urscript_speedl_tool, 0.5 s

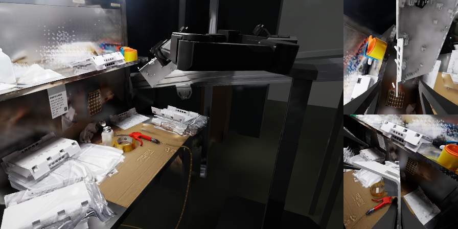R 6 165 1307, -89 32 -32, -38 -12 92, 4. L -66 172 1183, -32 31 89, 62 78 -5, 51. Camera 626, 0 38 93, 100 0 0

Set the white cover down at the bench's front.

speedl(in_tool([0.000, 0.000, 0.000, 0.00, 0.00, 0.00]), a=5) # right
rq_move(255) # right
speedl(in_tool([0.018, -0.008, 0.054, 0.00, 0.02, 0.05]), a=5) # left
rq_move(141) # left
